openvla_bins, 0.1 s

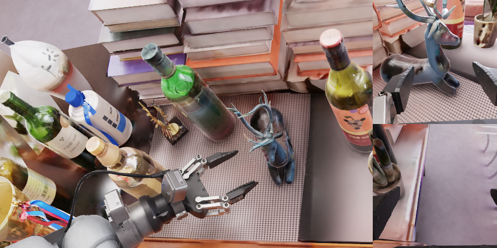R 384 77 643, 37 -43 82, 87 -13 -47, 100. L 102 78 879, 90 -42 12, 40 69 -60, 68. Camera 859, -45 -43 -78

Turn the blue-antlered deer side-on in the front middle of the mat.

128 128 128 128 128 128 255 131 126 129 128 128 128 171
